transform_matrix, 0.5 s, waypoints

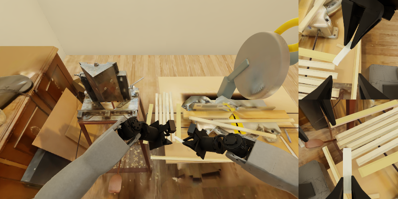R 395 -104 172, 31 64 -71, 88 -47 -4, 11. L 398 -25 204, 7 -74 -67, -99 -11 1, 35. Base. Head 0 56. Camera 163 63 823, 58 0 -81, 1 -100 1
right matrix: 0.361 0.880 0.309 0.395 0.609 -0.473 0.637 -0.104 0.707 -0.042 -0.706 0.172; gripper: 0.011
left matrix: 0.082 -0.994 0.075 0.398 -0.662 -0.110 -0.741 -0.025 0.745 0.011 -0.667 0.204; gripper: 0.035
base: 0.000 0.000 0.000
head: 0.000 0.973

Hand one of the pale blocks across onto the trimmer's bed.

right matrix: 0.053 0.998 0.041 0.405 0.652 -0.066 0.755 -0.118 0.756 -0.014 -0.654 0.184; gripper: 0.000
left matrix: 0.045 -0.998 0.038 0.402 -0.675 -0.059 -0.735 -0.031 0.736 0.007 -0.677 0.206
base: -0.001 0.000 0.000
